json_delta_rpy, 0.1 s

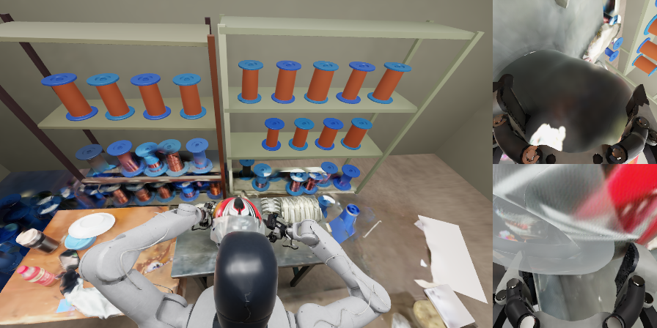R 387 -83 188, 15 90 -41, 98 -19 -6, 104. L 472 189 182, 52 -30 -80, 80 -16 58, 118. Camera -47 -3 1123, 70 1 -71, 5 -100 3

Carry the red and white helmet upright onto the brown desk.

{"right": {"position": {"x": -0.5, "y": -0.3, "z": -1.2}, "rotation": {"roll": -0.1, "pitch": -0.8, "yaw": -0.1}, "grip": 0.83}, "left": {"position": {"x": -0.7, "y": -0.1, "z": -0.6}, "rotation": {"roll": 0.1, "pitch": -0.2, "yaw": 0.0}, "grip": 0.96}}
